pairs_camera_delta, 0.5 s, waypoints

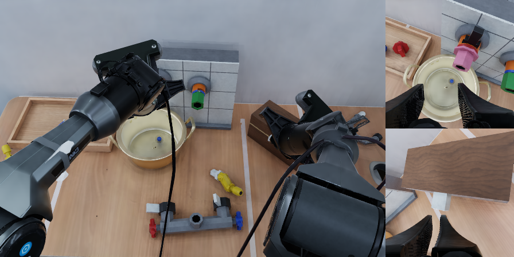R 188 28 754, -14 7 99, 69 72 5, 11. L -103 -51 690, -11 6 99, 94 -31 12, 42. Camera 702, 0 -64 -77

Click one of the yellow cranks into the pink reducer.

R: position x=-57 y=+35 z=-5 rotation rx=-10.5 ry=-11.8 rz=-38.5 | L: position x=-146 y=+15 z=-37 rotation rx=+10.4 ry=-17.9 rz=-17.6 grip=+1
